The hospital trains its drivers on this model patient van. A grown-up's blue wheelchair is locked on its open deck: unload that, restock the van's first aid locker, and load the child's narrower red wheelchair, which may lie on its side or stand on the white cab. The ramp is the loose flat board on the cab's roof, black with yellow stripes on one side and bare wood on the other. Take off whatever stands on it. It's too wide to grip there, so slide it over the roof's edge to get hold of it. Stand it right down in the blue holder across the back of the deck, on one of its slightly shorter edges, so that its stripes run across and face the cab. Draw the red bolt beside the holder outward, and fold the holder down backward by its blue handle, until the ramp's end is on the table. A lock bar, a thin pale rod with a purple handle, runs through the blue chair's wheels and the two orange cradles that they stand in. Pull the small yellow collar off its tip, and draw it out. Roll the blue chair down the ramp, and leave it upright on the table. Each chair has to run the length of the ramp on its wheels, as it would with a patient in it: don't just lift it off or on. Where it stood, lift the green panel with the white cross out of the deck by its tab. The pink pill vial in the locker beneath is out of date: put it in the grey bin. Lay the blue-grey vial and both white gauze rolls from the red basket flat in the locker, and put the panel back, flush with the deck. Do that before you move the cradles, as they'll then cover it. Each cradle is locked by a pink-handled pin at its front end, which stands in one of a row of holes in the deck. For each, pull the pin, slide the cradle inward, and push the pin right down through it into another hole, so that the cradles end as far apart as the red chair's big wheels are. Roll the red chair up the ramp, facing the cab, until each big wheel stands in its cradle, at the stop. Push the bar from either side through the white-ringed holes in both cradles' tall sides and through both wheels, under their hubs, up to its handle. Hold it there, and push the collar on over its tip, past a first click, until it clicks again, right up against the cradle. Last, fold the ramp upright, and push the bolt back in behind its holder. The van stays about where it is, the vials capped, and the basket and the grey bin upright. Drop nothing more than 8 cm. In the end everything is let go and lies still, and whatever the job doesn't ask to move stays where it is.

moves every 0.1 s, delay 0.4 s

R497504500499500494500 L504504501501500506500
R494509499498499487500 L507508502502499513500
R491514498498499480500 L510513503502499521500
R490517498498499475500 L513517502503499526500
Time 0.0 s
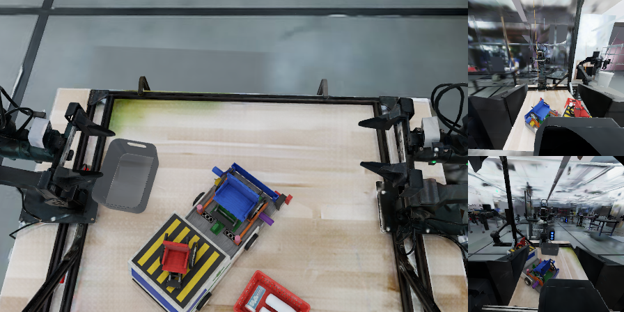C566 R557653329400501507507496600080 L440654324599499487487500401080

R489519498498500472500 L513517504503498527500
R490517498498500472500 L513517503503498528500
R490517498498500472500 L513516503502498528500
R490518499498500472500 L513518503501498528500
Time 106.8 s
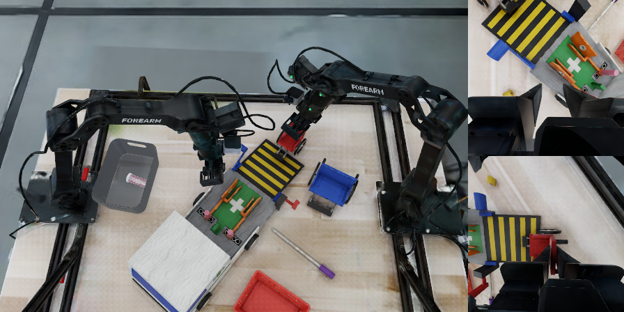C566 R539734381468594491559527576007 L487730350525593474487476404035

R481495474 L483519529499531477500
R481495473 L483520525498529477500
R481494474 L487517515498523482500
R481494474 L490512509498516486500
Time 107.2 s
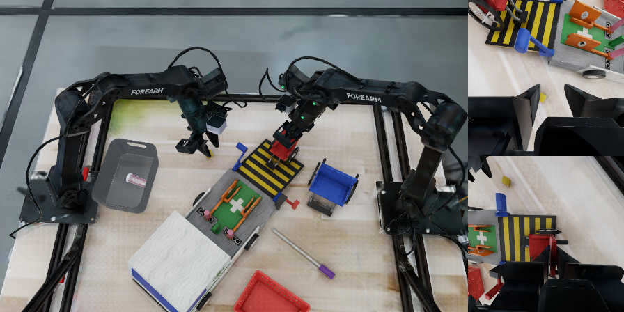C566 R532732372468594491559527576007 L480737367531583454440480423037

R482494474 L495506503499508493500
R482495475501500499500 L499501501499502497500
R483495476504501496500
R484495478508501493500
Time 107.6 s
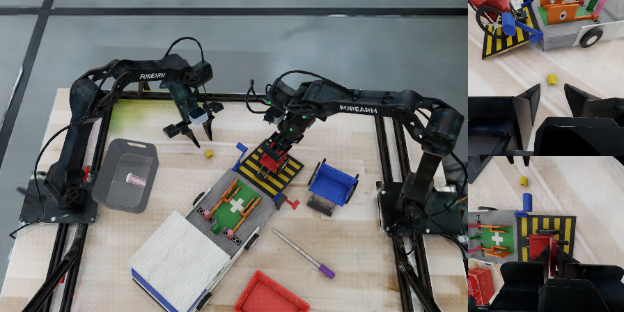C566 R524729362468595492559526576007 L475744374534572440415496448037

R486496480509500492500
R487497482508500493500
R488498482507501493500
R489498483507501493500
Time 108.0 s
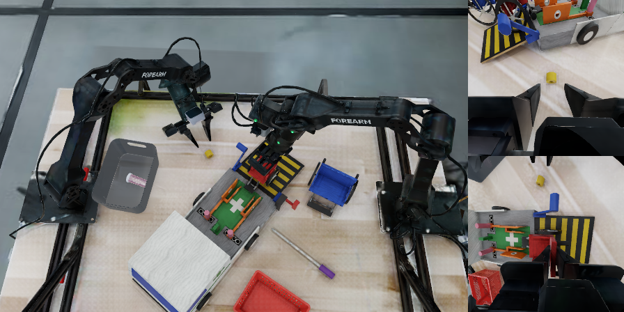C566 R516726353473596498560519577007 L474745375535571439414499449037

R487499482504500496500
R486502482
R487503482
R488504482
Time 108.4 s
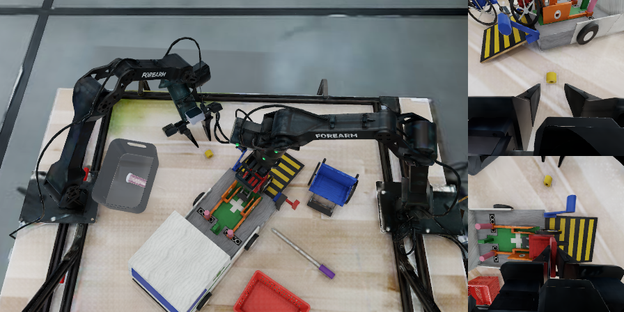C566 R510724346482598509562504578007 L474745375535571439414499449037

R490503484
R491503487
R494504490
R494503492
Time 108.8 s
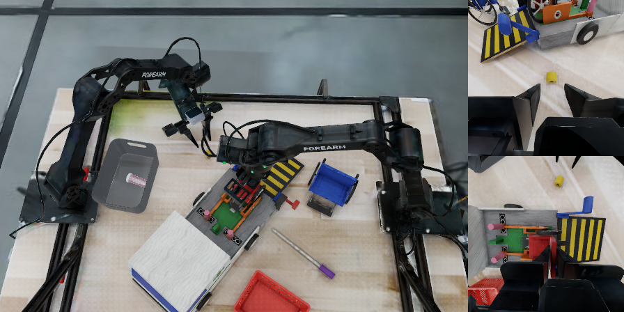C566 R504724339483598509561503579007 L474745375535571439414499449037

R494503492
R495504492
R498503495
R500503498
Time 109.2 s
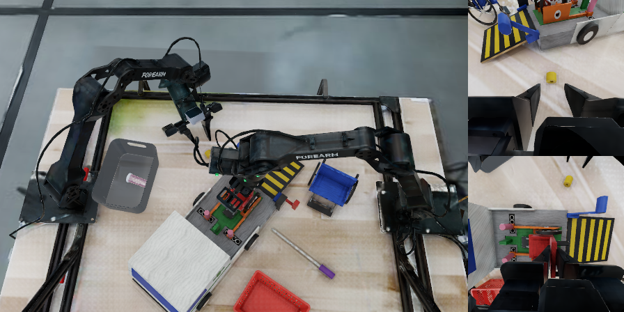C566 R501724335483598509561503579007 L474745375535571439414499449037

R500503500
R500503500
R501504500
R501503499
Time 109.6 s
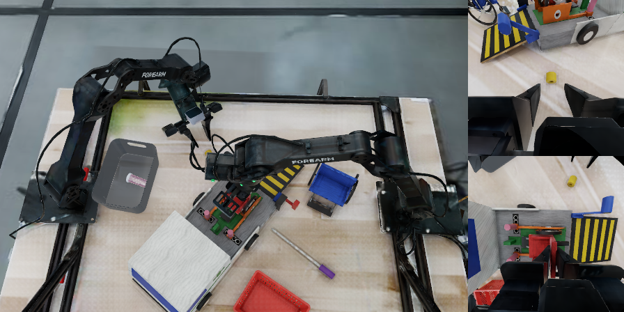C566 R500724333483598510561503579007 L474745375535571439414499449037

R501504500
R500504499
R501504500
R500504499
R500503500
R501504500
R501503500
R501504500
R501502499
R500499499
R500500500500500499514
R501501499500500500514
R501501500500500500509
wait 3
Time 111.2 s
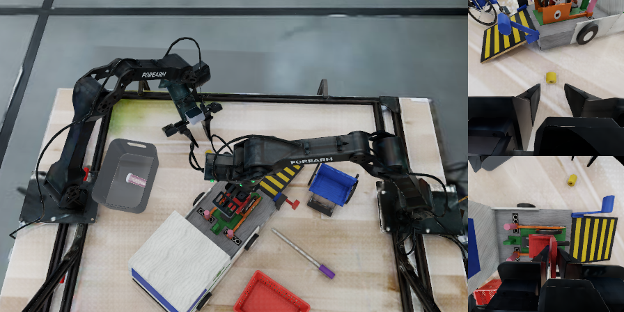C566 R500724333484598510561502579019 L474745375535570439414499449037

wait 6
R501490500 L503505496
R503480498 L506509492
R507469494 L508512489
R510464491 L509513490
R522474478502499502500 L508513489
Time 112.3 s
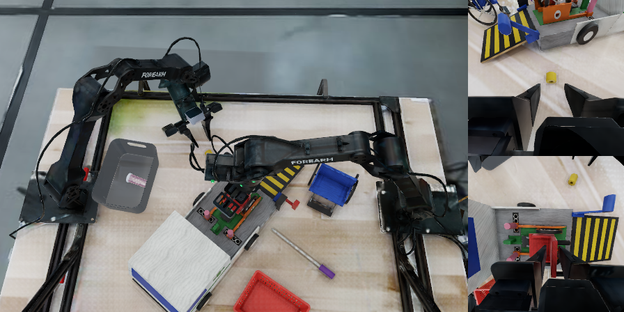C566 R500723333484598509561503579020 L474745374535570438414499450037

R534487466504499502500 L508511490
R540504461505501501505 L505507494500500501462
R542513464505503501505 L501503498500500501462
R543521467505504502505 L500500501500500500475
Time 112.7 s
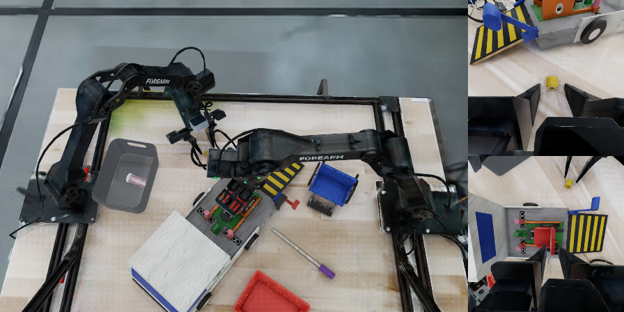C566 R504710328483598510561502579020 L477750370535571439414499450037

R544525468505504502500 L500500500500500500479
R543527469505503503500 L500500500500500500479
R543527470505502505500 L500500499500500500479
R543528471504501506505
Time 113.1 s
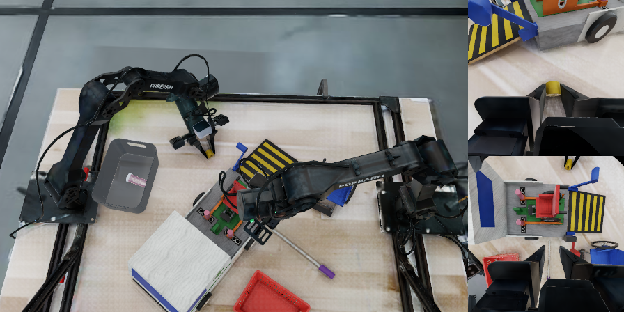C566 R521714313482597518563497578025 L479752368535571439414499449021

R543529471504500507505
R542529470504499508505
R542529470503498509500
R538526471502497509500
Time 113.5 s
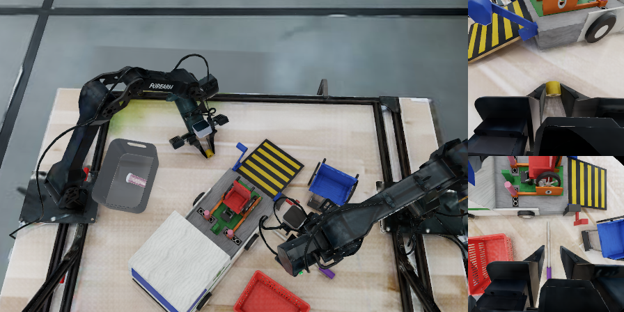C566 R538725300477594526565495576027 L478752368535571439414498449021

R533525472501497508500
R523519479501498505500
R516515485502499503500
R507508493
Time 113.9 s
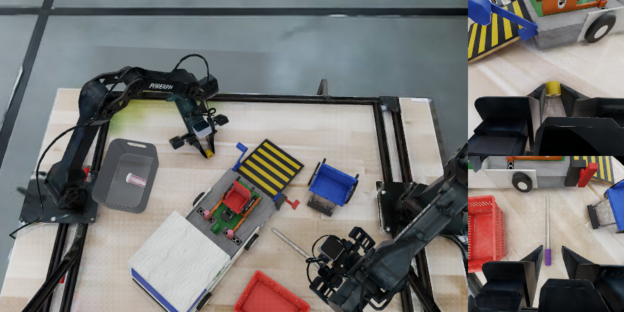C566 R555735288465589530563499577032 L478752368535571439414498449021

R502503497
hold
hold
hold
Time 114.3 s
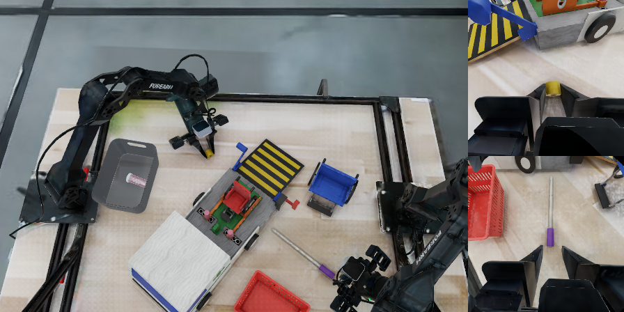C566 R562742281460586531562501579032 L478752368535571439414498449021

R496505502 L500495500
R493511504 L500489500
R491515506 L501487501
R491515505499499500500 L500487500
R491514505 L500492500
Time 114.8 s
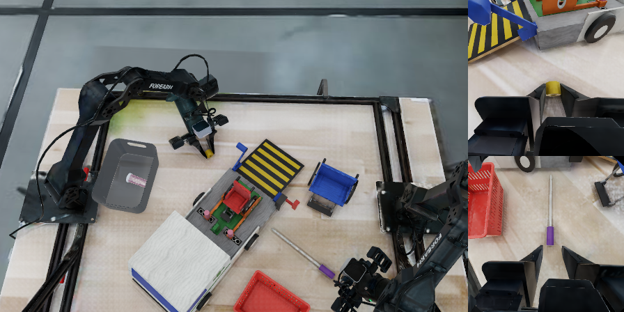C566 R561742281459586531562501579032 L478751368535571439414499449021

R492514505 L500498500
R495508502500500500468
R499503502501500500468
R500500500500500501480
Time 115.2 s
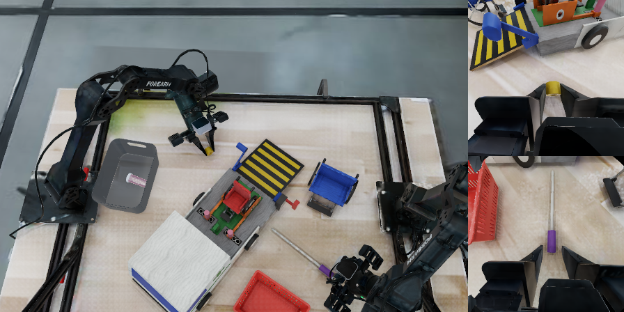C566 R558748283459586530561501579032 L478747368535571439414498449021

R500500500500500500485
R500500501500500500485
R500500500500500500485
hold
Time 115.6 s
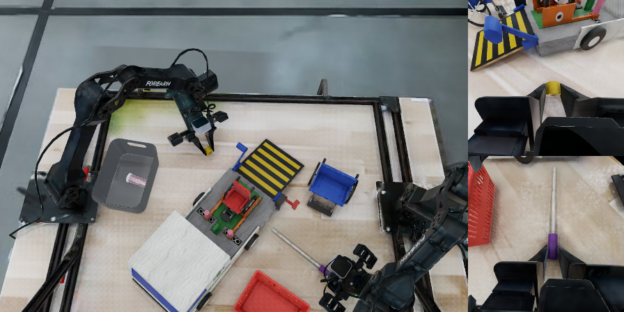C566 R557750284459586530561501579016 L478746368535571439414498449021

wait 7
R500492500
R501483500
R501472503504502504490
R500466506507503507490
R486473511505501505490
R473484515502498500490
